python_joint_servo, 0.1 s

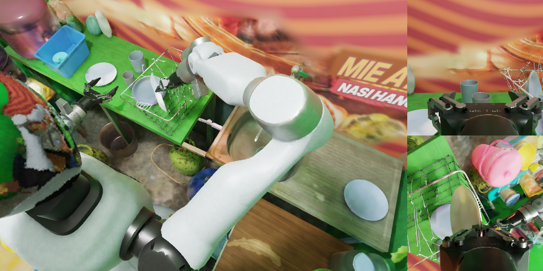R joints -122 -77 82 91 -51 33 27, 429 154 541, -13 67 -73, -85 31 43, 5. L joints 101 -81 -71 -117 -25 7 28, 429 444 433, 100 0 -5, 0 -100 0, 102. Camera 28 -276 1224, 41 24 -88, 49 -87 0
right.servo_j([-2.132, -1.340, 1.424, 1.585, -0.890, 0.578, 0.473])
right.gripper.move(0.005)
left.servo_j([1.765, -1.419, -1.239, -2.038, -0.431, 0.129, 0.496])
left.gripper.move(0.102)

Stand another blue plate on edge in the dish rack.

right.servo_j([-2.154, -1.348, 1.409, 1.588, -0.899, 0.554, 0.468])
right.gripper.move(0.000)
